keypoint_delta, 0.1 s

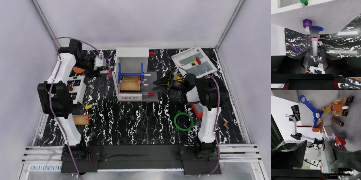R 100 826 528, -95 0 30, 1 100 2, 62. L -208 781 595, 71 68 17, -1 26 -97, 42. Camera 959, -1 86 52, 100 1 0

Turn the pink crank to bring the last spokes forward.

R500500500500496500500505500 L500500500500489541499511459
